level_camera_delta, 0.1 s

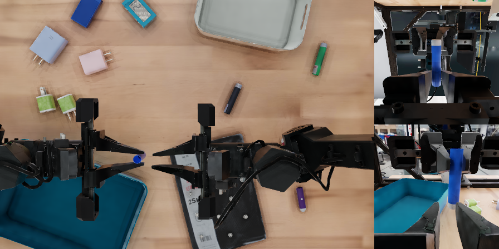R -37 720 -90, -100 4 -1, -1 0 100, 16. L -72 682 -82, 100 3 0, 0 0 100, 14. Camera 858, 1 100 -4, 100 -1 0

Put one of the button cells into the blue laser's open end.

R524510485495494480499 L500500500500500500486
